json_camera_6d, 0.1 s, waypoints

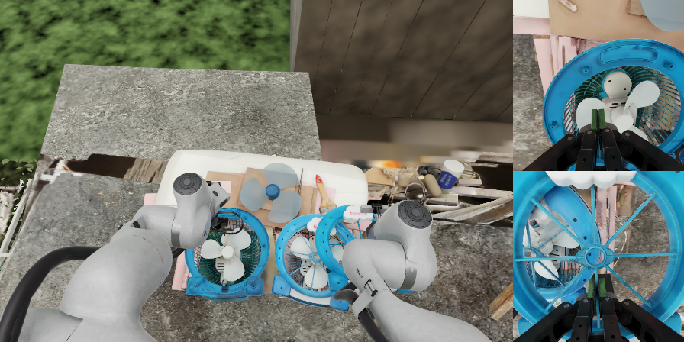R 324 256 965, 0 49 87, 100 1 -1, 4. L -148 197 1083, 5 49 87, 100 -2 -4, 0. Camera 1209, 0 -49 -87
{"right": {"position": [0.324, 0.256, 0.965], "rotation": [0.013, -0.870, 0.494, 1.000, 0.011, -0.008], "gripper": 0.004}, "left": {"position": [-0.148, 0.197, 1.083], "rotation": [0.003, -0.871, 0.491, 0.999, -0.021, -0.043], "gripper": 0.000}}

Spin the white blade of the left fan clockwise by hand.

{"right": {"position": [0.324, 0.255, 0.965], "rotation": [0.016, -0.869, 0.495, 1.000, 0.014, -0.009], "gripper": 0.000}, "left": {"position": [-0.145, 0.235, 1.056], "rotation": [0.075, -0.872, 0.484, 0.997, 0.054, -0.056], "gripper": 0.000}}
